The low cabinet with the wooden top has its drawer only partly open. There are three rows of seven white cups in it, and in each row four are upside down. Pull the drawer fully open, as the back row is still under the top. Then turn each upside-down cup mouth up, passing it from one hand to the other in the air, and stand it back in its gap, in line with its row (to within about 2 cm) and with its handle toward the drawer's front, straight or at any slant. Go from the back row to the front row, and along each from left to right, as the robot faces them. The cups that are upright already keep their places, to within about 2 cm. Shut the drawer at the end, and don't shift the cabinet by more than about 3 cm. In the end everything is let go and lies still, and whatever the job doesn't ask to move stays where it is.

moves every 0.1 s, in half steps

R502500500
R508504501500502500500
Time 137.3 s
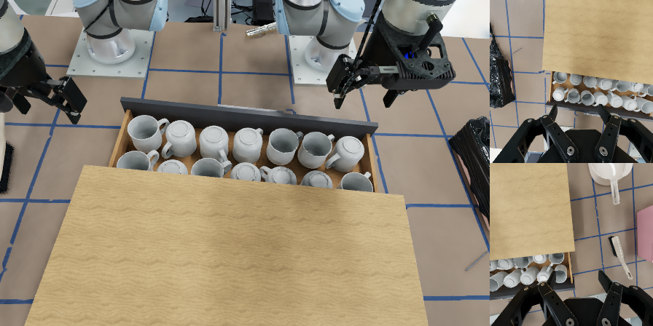C560 R422621338497600503402497517088 L559610342502600500400502493088

R516508500498506502500
R528514501498510502500
R540520501496516504500
R553526504496520504500
R565532506495524507500
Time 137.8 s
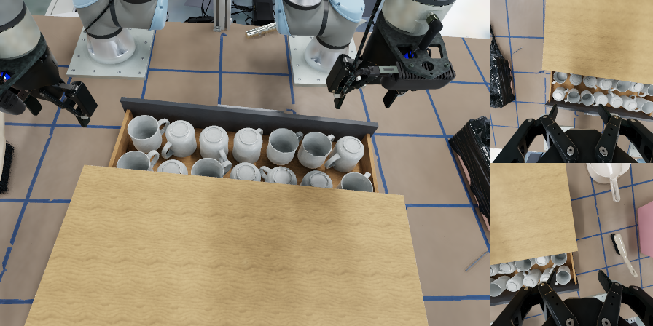C560 R426622338496600503403496522088 L559610342502600500400502493088

R578536509493528507500
R588540512491532507500
R599546517489536507500
R607550522489538505500
R616552527487542506500
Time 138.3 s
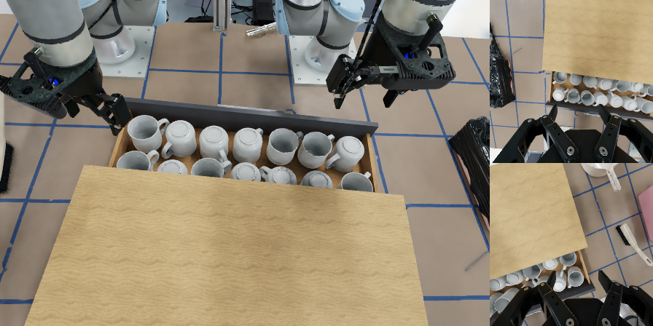C560 R438628340493600499408494538088 L559610342502600500400502493088

R623554532486544504500
R627558539484546504500
R632560547482550502500
R634560557482550502500
R636562565480552500500
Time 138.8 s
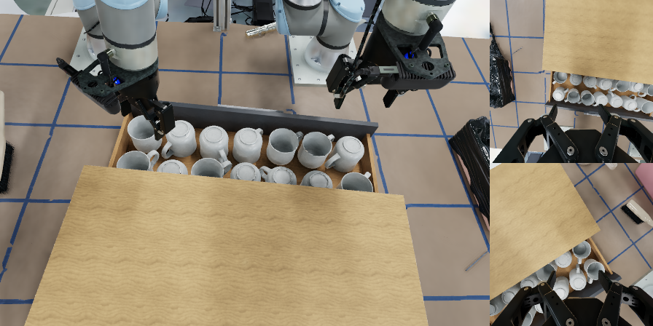C560 R459637346490599492421497561088 L559610342502600500400502493088

R635562573480554498500
R636562579477554497500
R633560585477554493500
R630560592477554491500
R624558598477554489500
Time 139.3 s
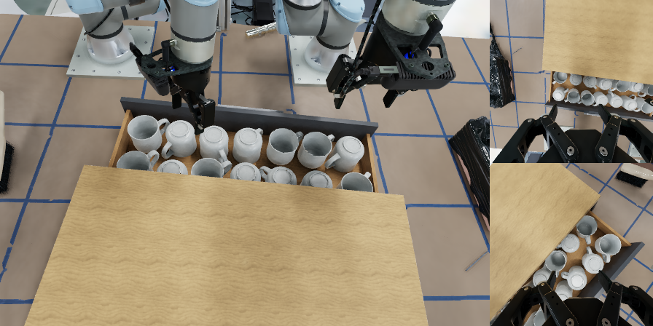C560 R480646358489598484441506581088 L559610342502600500400502493088

R619558603479554488500
R613556608478552486500
R606554610480550484500
R600550611480548482500
R591548610482546482500
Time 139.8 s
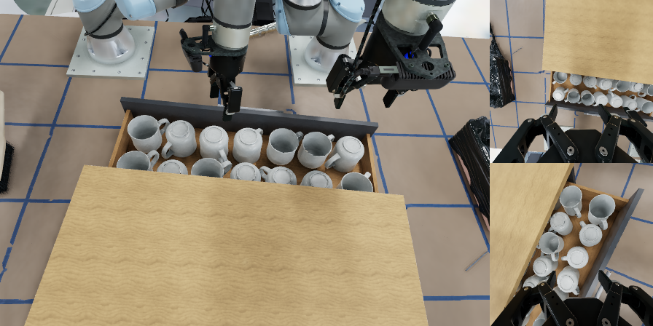C560 R496655374490597476466519592088 L559610342502600500400502493088

R583544609484544480500
R575542606484542480500
R566538601486540482500
R558536596488536481500
R549532589488534483500
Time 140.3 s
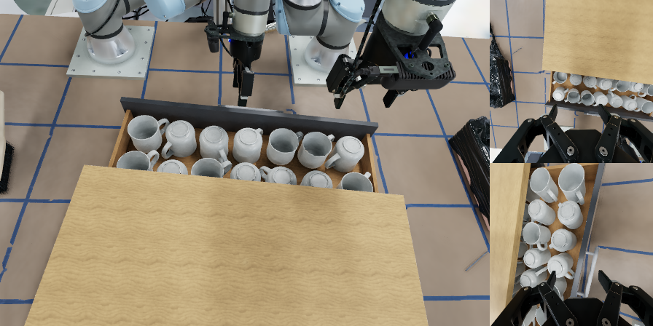C560 R508661389494595470489529595088 L559610342502600500400502493088

R542528580490530483500
R534524570492526485500
R529520559492522487500
R522516548495516491500
R514512535497512492500
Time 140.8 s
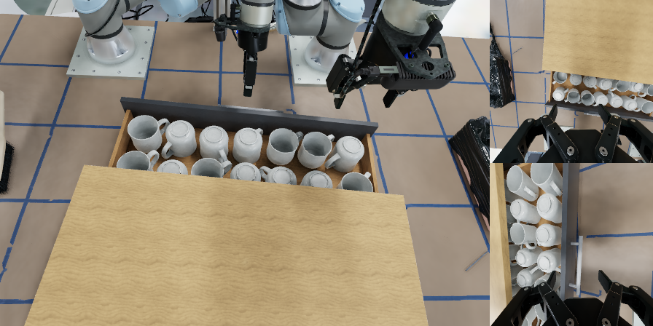C560 R512664399497594467503534594088 L559610342502600500400502493088

R509508521498508496500
R506506513
R503504506
R502502504
hold
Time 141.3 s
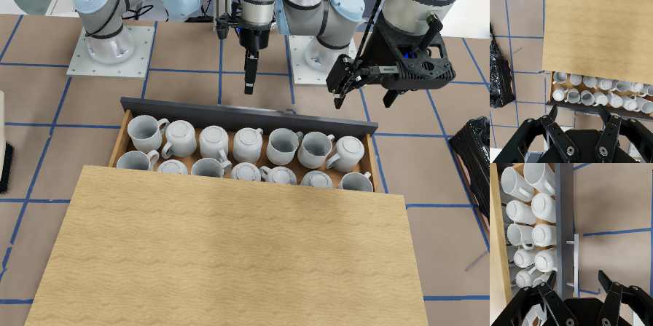C560 R514665401497594466507534594088 L559610342502600500400502493088

hold
hold
hold
hold
R500508498500498500460 L506502499
R500514496500498500460 L510504501
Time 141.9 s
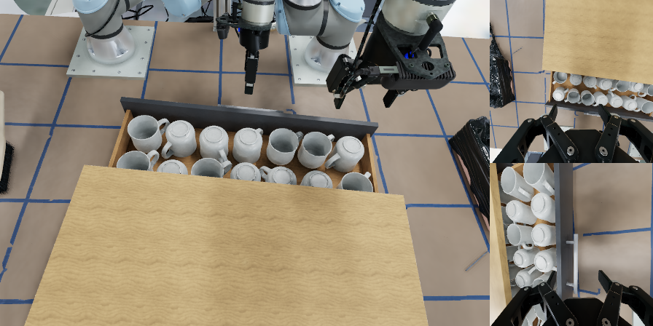C560 R514665402497594466507535594088 L559610342502600500400502493088

R499522494500498500460 L516506500
R499528494 L518508500
R499530494500500500460 L520508500500498500500
R499532494500500500469 L522508501
R499536490500500500479 L522508501500496500500
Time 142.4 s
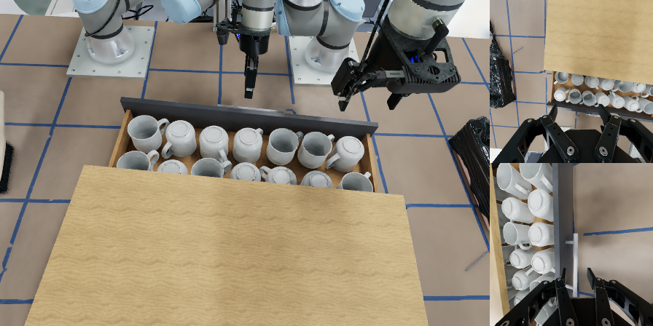C560 R514669401497594465506535594042 L562611342502600500400502493088

R499540488502500500479 L522508501
R498544486502500500490 L522508501
R498546484 L522508501500496500500
R496546484 L522508501
R496544484 L522508499
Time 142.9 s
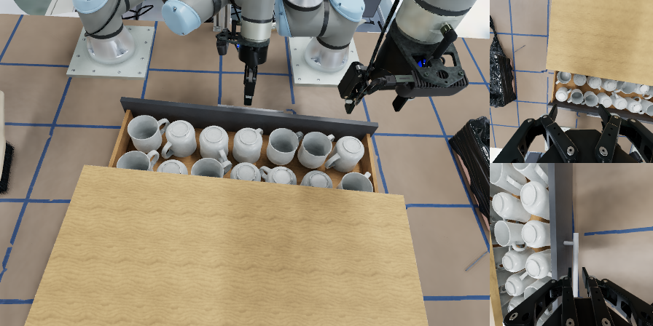C560 R514675399497594466506534594026 L565613342502600501400502491088

R496544484 L522508499498496500500
R496536486 L522508499
R499532488 L522508501
R499522492 L522508501500496500500
R500514496 L520508502
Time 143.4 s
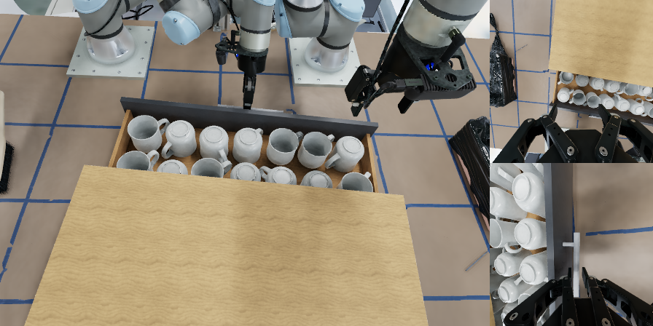C560 R514680397497594466506534594026 L569614342502600500401502489088

R498508498500500500474 L520508502
R498506498500500500474 L522508501500496500500
R498504498500500500474 L522508499
L522508499
R500500504500500500486 L522508499498496502500
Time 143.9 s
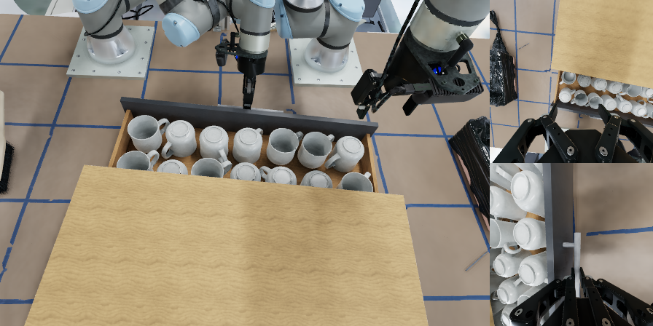C560 R514681396498594466506534594013 L572616342502600501401502487088

R499500506500500500486 L522508501
R500500518500500500486 L522508501
R500500530 L522508501500496500500
R501500540 L522508501
R502500548 L520508502
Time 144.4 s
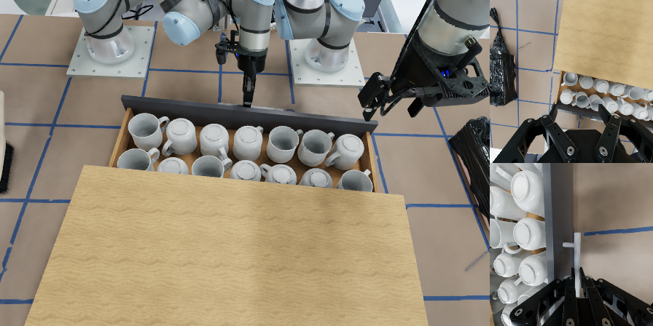C560 R514681399498594465507535594014 L575617342502600500401502486088

R502500552 L522508501
R502498554 L522508499500496500500
R502498554 L522508499
R502498554 L522508499
R502498554 L522508501
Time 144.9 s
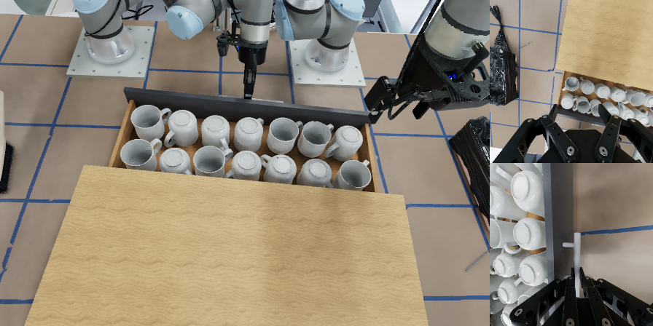C560 R514681406498594465507535594014 L578618342502600501401502484088

R502498552 L522508501498496500500
R502498552 L522508501
R502498552 L522508501
R502498554 L522508499
R502498554 L522508499500496500500
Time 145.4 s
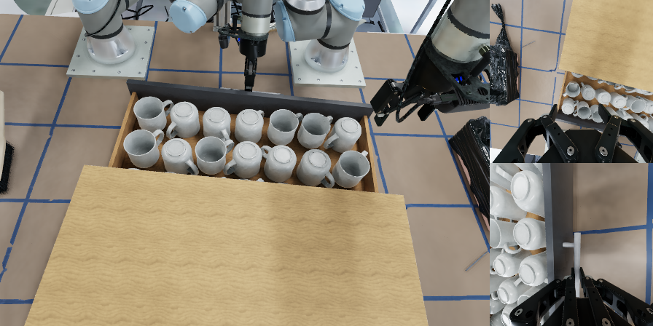C560 R515681413498594466507535594014 L582620342502600500402502482088

R502498554 L520508500
R502498552 L520508500
R502498552 L520510502
R502498552 L522510501500496502500
R500498552 L522510501
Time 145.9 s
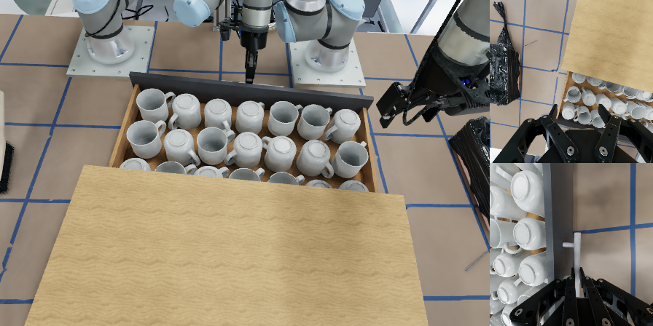C560 R515681421498594466507535594014 L585621343502600500402502481088

R500498554 L522510499
R500498552 L522510499
R500498552 L522510499500496500500
R500498550 L522510499
R501498544 L522510499
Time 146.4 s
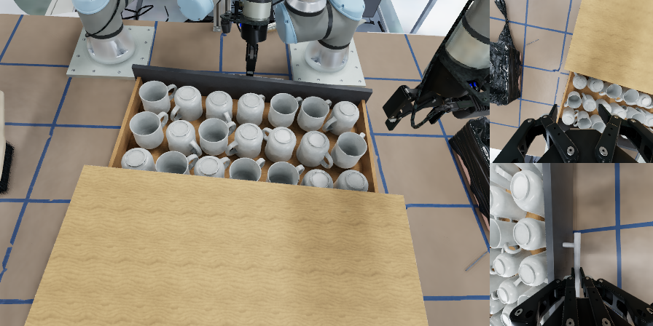C560 R516681427498594466507534594014 L588622343501600500402501479088

R501498540 L522510499
R500498534 L522510501500496500500
R499498528 L522510501
R499498522 L522510501
R498498518 L522510501
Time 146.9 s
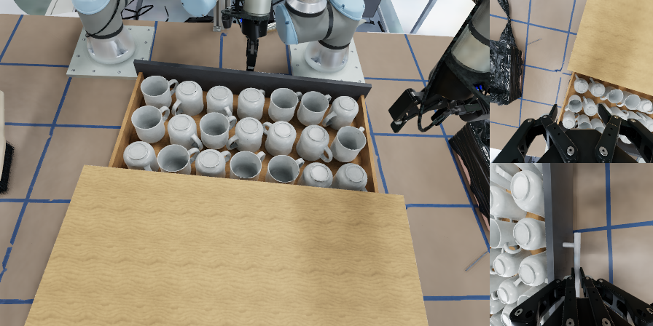C560 R516681433498594466507534594014 L592624343501600500403501477088

R498498516 L522510499500496500500
R498498514 L522510499
R497498512 L522510499
R497498510 L522510499
R497498508 L522510499500496500500
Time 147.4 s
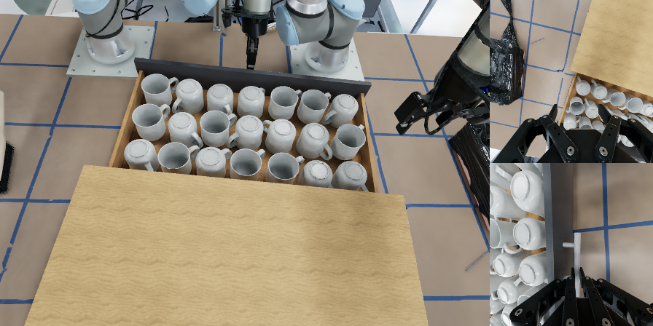C560 R516681434498594466507534594014 L595625343501600500403501476088

R497498506 L522510501
R496498504500500500514 L522510501
R496498504500500500513 L522510501
R498498504500500500513 L522512499500496500500
R498498504500500502513 L522512499
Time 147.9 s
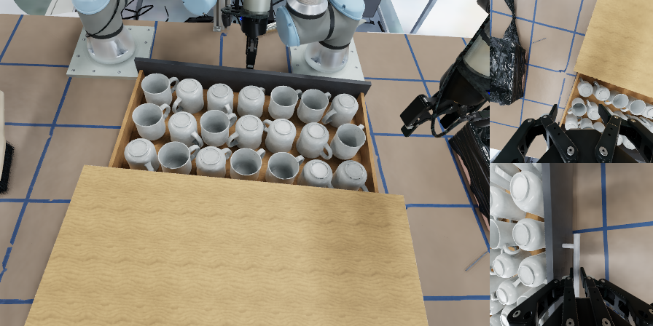C560 R516681435498594466506534594023 L598627343501600500403501474088

R501486506500500500507 L522512499
R501474508 L522510499
R503462510 L522510501500496502500
R503454512 L522510501
R503452512 L522510501
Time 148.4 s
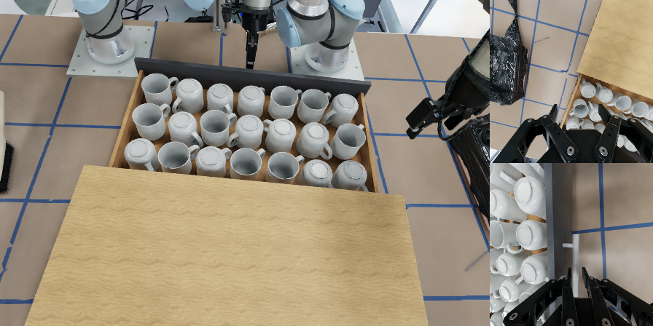C560 R516678436497594466506534594027 L602628343501600500404501472088

R504452514 L522510499
R501450512 L522512499500496500500
R501450512 L524512499
R501458510 L520510500
R503462508 L520510500
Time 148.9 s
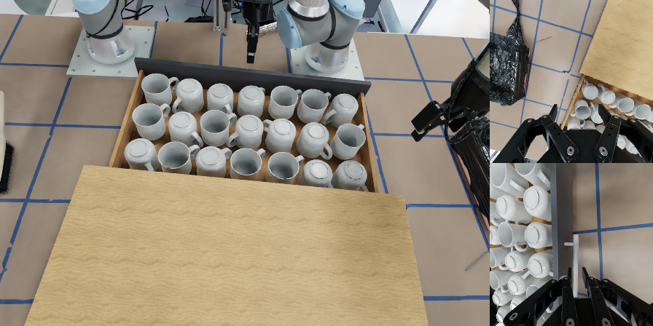C560 R516672438497594466506534594027 L605629343500600500404501471088

R503466506 L518508500500496500500
R503468506 L518508500
R503470506 L516508500
R502470504 L516508500
R502472504 L514508500500496500500
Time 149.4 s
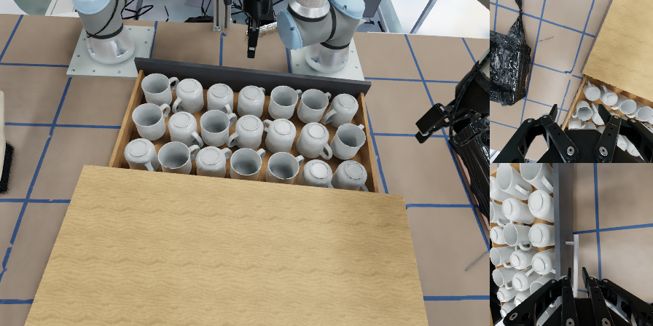C560 R516668439497594466506534594027 L607631343501600500405501469088

R502474504 L514506500
R502474502 L512506501
R500476502 L512506501500496500500
R500478502 L510506501
R500478502500500500540 L510506501
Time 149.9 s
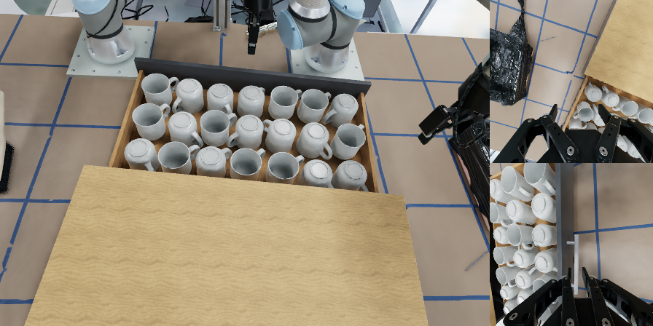C560 R516665439497594466506534594027 L609631343501600500405501468088

R502480502500500500540 L510506501500496502500
R502482502500500500540 L510504501
R502482502500500500540 L510504501
R502484502500500498540 L508504499500496500500
R502484502500500498531 L508504499
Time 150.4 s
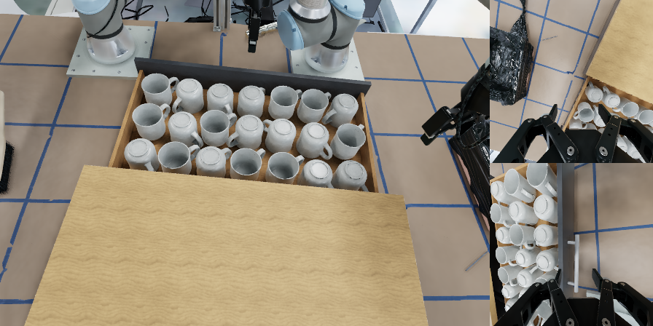C560 R516663440497594466506534594067 L611632343500600500406500466088

R502484502500500498521 L508504499
R502486502500500498521 L508506499500496500500
R502486500500500500509 L508506501
R502486500 L508506501
R502488500 L506504501
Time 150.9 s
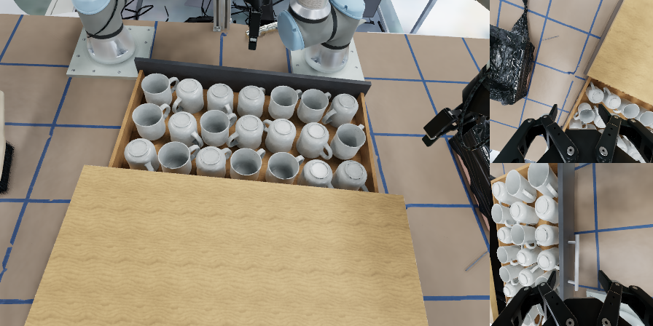C560 R516661440497594466506534594087 L612633343500600500406500465088

R500488500 L506504501500496500500
R500488502 L506504499
R500490502 L506502499
R502488502 L506502499
R502488500 L506502499
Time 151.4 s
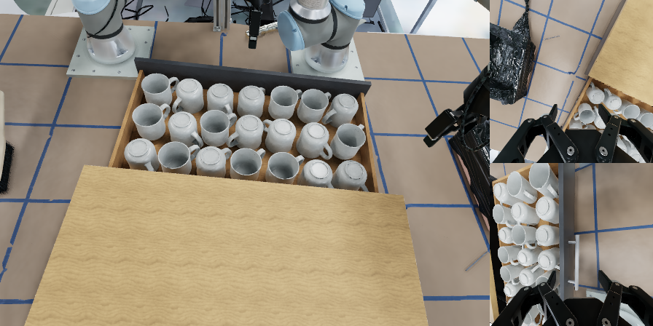C560 R516660440497594466506534594087 L613633343500600500407500464088

R502488500 L504502500
R502488500
R502488500
R502490500
R502490500
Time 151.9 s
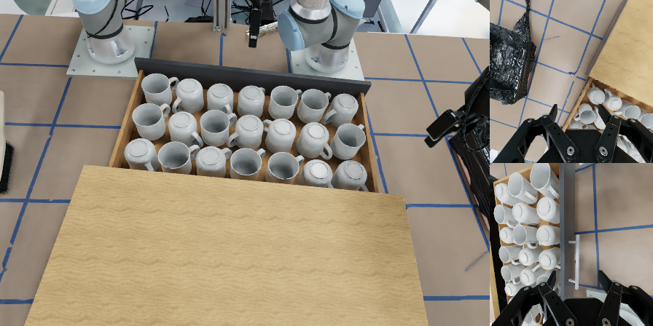C560 R516659440497594466506534594087 L613633343500600500407500463088

R500488502
R500490502
R500490502
R500494500
R502494500
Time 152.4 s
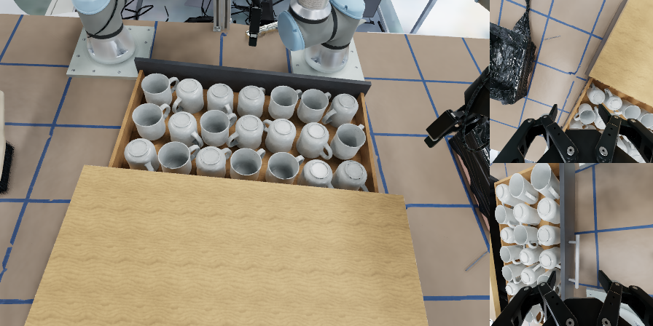C560 R516658440497594466506534594087 L613633343500600500407500463088

R502496500
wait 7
R505502489500502498500
R512502480
R519504470502504498500
R524506463
R528506461502506498500
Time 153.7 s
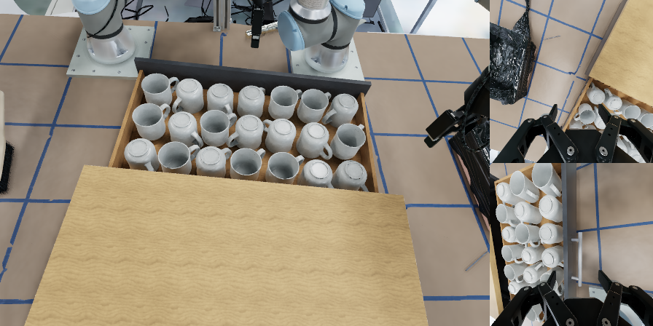C560 R518658437498594466508534594087 L613633343500600500407500463088

R528506461502506498500
R530506460504508498500
R530506460504508498500
R529506458504508498500
R529506458504508498500
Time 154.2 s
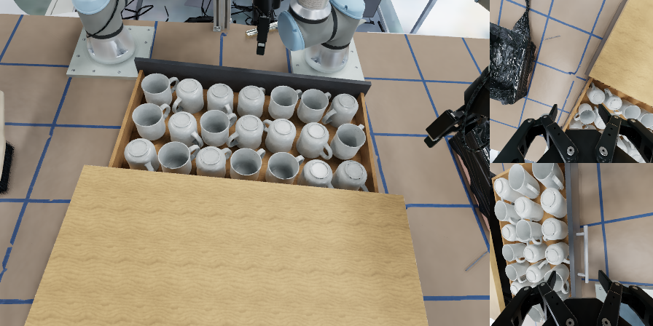C560 R522658431498595468512532594087 L613633343500600500407500463088

R527506459504508498500
R527506459504508498500
R527508459504510498500
R529508458504510498500
R529508458504510498500
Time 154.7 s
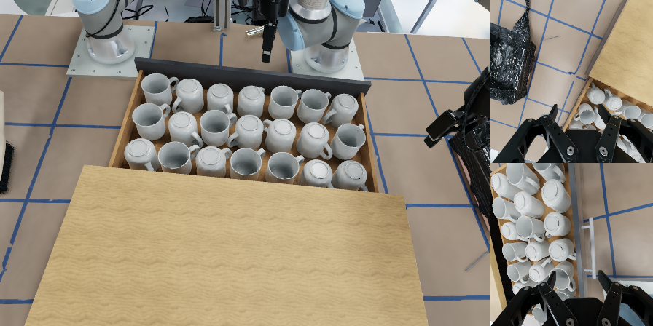C560 R526659425498595469516530594087 L613633343500600500407500463088

R529508458504510498500
R527508459504508498500
R527508459504508498500
R527508459506508497500
R528508461506508497500
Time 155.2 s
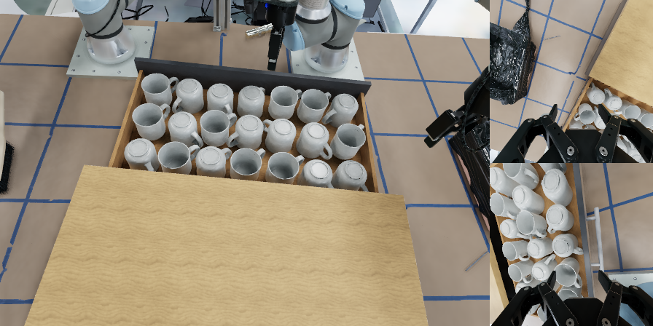C560 R530659420498596471521529594087 L613633343500600500407500463088

R528508461506510497500
R528508461504510498500
R527508459504510498500
R527506459504510498500
R527506459504508498500
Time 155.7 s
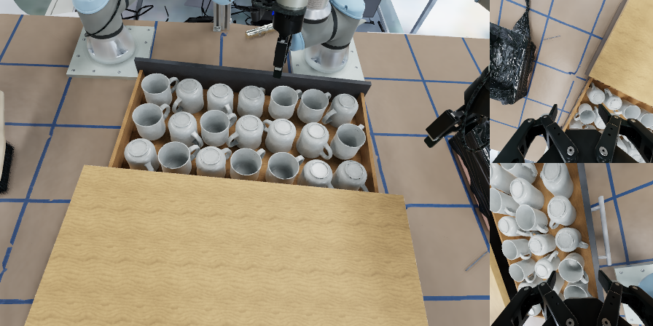C560 R535660414498596473526526593087 L613633343500600500407500463088

R527508459504508498500
R528508461504508498500
R528508461504508498500
R528508461504510498500
R527508459504510498500
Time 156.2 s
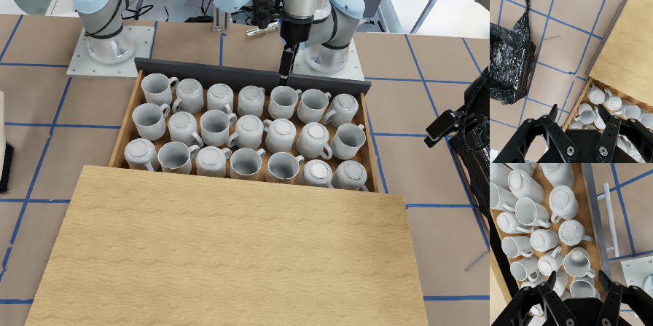C560 R539661407499597475530524592087 L613633343500600500407500463088

R527508459506510497500
R527508459506510499500
R527508459506508499500
R527508459504508500500
R527508459504508498500
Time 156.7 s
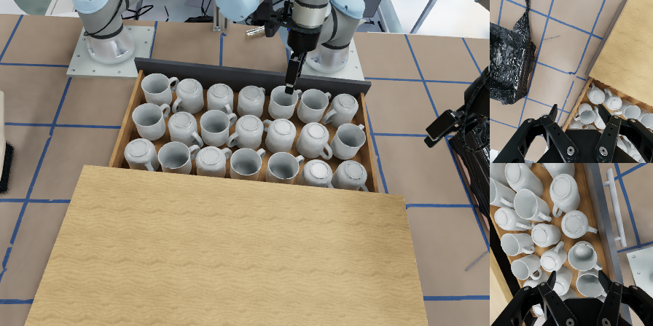C560 R543661402498597477535522591087 L613633343500600500407500463088

R527508459504508498500
R527508459504510498500
R527510459504510498500
R528510461504510500500
R528510461504510500500
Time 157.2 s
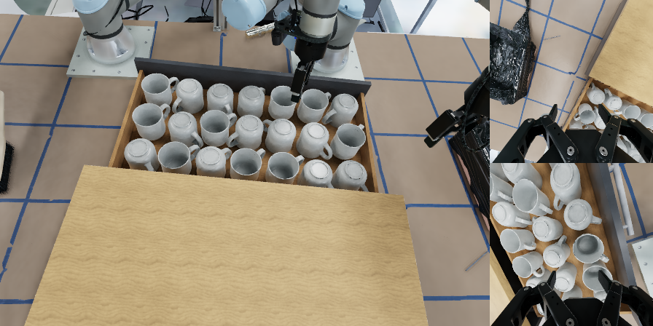C560 R548662395499598479540520590087 L613633343500600500407500463088

R528508461504508500500
R527508459506508499500
R527508459506508497500
R527508459506510497500
R527508459504510498500
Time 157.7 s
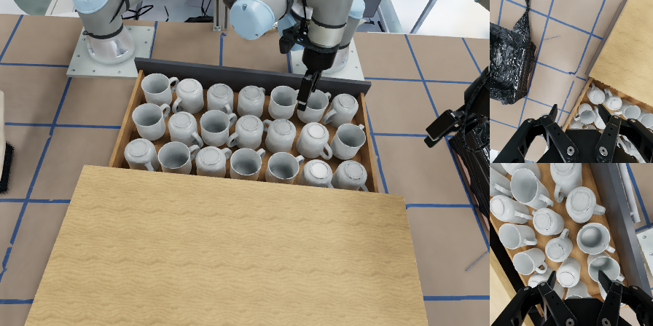C560 R552662389499598481544517588087 L613633343500600500407500463088

R527510459504510498500
R527510459504510500500
R527510459504508500500
R527510459504508500500
R527508459504508500500
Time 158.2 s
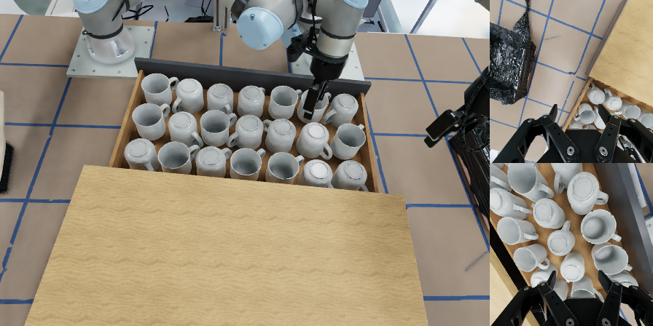C560 R556663383499599483548516586087 L613633343500600500407500463088

R528508461504510500500
R528508461504510500500
R526510461506510499500
R525510459506510497500
R525510459506510497500
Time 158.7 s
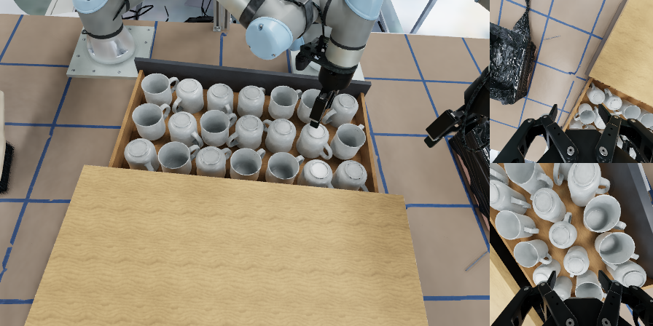C560 R560663377499599485552513584087 L613633343500600500407500463088

R527510459504508498500
R527510459504508500500
R527510459504508500500
R527510459504510500500
R527510459504510500500
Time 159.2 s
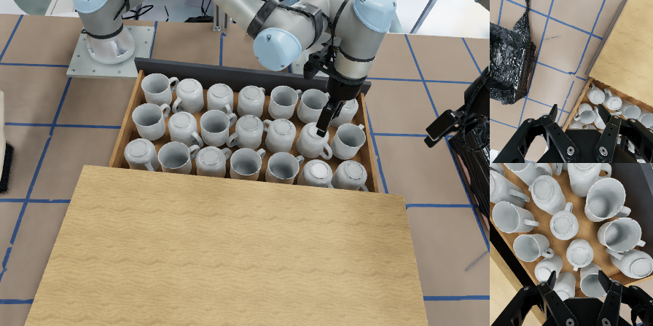C560 R565664371499599487556511582087 L613633343500600500407500463088

R528510461504510500500
R526510461504510500500
R526510461506510499500
R525510459506508499500
R527510459506508499500
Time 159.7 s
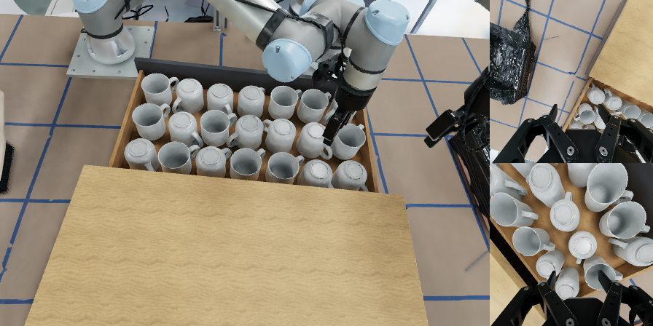C560 R568664365499599489560510580087 L613633343500600500407500463088

R527510459504508500500
R526510461504510500500
R526510463504510500500
R524510463504510500500
R522510465504510500500
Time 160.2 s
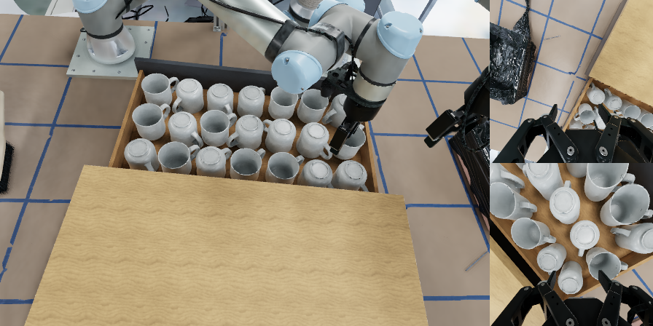C560 R573665359499600491564508577087 L613633343500600500407500463088

R520510467504510500500
R519508470504508500500
R517508474506508499500
R515508476506508499500
R515508476506510499500
